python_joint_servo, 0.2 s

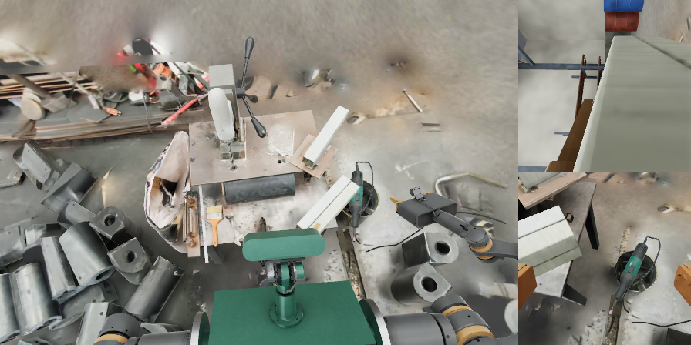R joints 90 20 83 128 -20 -26 -60, 408 -452 332, 71 23 -67, 25 -97 -7, 69. L joints -94 -133 129 -78 88 -20 58, 362 -168 204, 67 -74 6, 4 -4 -100, 3. Camera 35 44 1333, 45 -1 -89, -7 -100 -2
right.servo_j([1.576, 0.355, 1.443, 2.235, -0.342, -0.447, -1.051])
right.gripper.move(0.069)
left.servo_j([-1.640, -2.325, 2.245, -1.364, 1.541, -0.347, 1.018])
left.gripper.move(0.003)

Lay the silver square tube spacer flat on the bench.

right.servo_j([1.576, 0.355, 1.442, 2.235, -0.343, -0.447, -1.050])
right.gripper.move(0.070)
left.servo_j([-1.666, -2.352, 2.156, -1.282, 1.436, -0.418, 1.154])
left.gripper.move(0.000)
